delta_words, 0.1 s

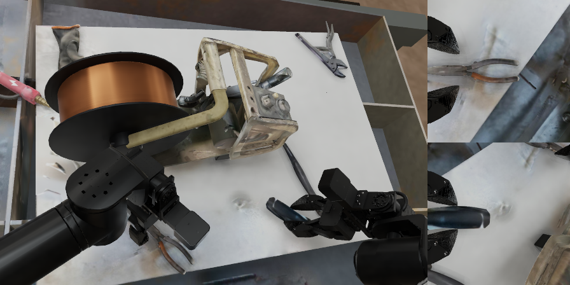R 397 791 187, -34 92 19, 47 -1 88, 38. L 87 824 146, 19 97 -18, -69 0 -73, 50. Camera 850, 24 89 39, 97 -26 0

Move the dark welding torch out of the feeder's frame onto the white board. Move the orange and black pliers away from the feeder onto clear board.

R right 22 down 23 cw 2 tipright 1 close 18 L right 1 down 8 near 1 tipaway 0 open 1
